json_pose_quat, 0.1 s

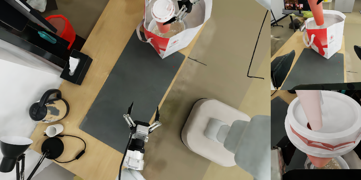R 727 -294 440, 57 46 -68, 63 -77 2, 75. L 628 65 428, 20 -93 -31, -98 -22 2, 97. Camera 673 62 1063, 3 -5 -100, -90 -44 0
{"right": {"position": [0.727, -0.294, 0.440], "rotation": [0.127, -0.862, -0.311, -0.379], "gripper": 0.075}, "left": {"position": [0.628, 0.065, 0.428], "rotation": [0.373, 0.635, -0.503, 0.453], "gripper": 0.097}}

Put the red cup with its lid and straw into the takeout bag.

{"right": {"position": [0.733, -0.316, 0.421], "rotation": [0.121, -0.874, -0.292, -0.370], "gripper": 0.034}, "left": {"position": [0.628, 0.067, 0.426], "rotation": [0.375, 0.636, -0.501, 0.451], "gripper": 0.098}}
